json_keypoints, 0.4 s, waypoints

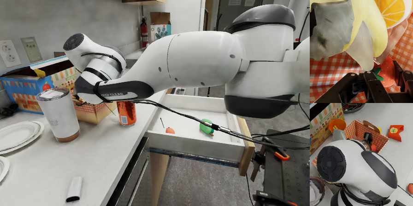R 841 29 225, 24 -56 -79, 45 -66 60, 33. Camera 301 501 547, 49 -73 -47, -84 -54 -3
{"arm": {"points": [812.4, 96.0, 319.6, 829.2, 46.0, 208.7, 852.9, 11.3, 240.4]}}

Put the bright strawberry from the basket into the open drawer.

{"arm": {"points": [788.4, 80.2, 431.3, 817.9, 30.8, 325.5, 826.3, 16.1, 336.6]}}
